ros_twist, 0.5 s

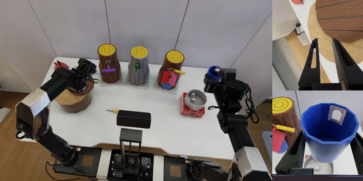R 327 -322 306, 97 2 -24, 2 -100 1, 63. L 306 319 197, 53 44 -72, -42 -61 -68, 23. Camera -154 -17 865, 55 4 -83, 10 -99 3

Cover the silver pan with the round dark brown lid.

right_twist: {linear: {x: 0.000, y: 0.000, z: 0.000}, angular: {x: 0.00, y: 0.00, z: 0.00}}
right_gripper: {position: 0.022}
left_twist: {linear: {x: 0.015, y: -0.154, z: -0.140}, angular: {x: 0.54, y: -0.80, z: 0.39}}
left_gripper: {position: 0.033}
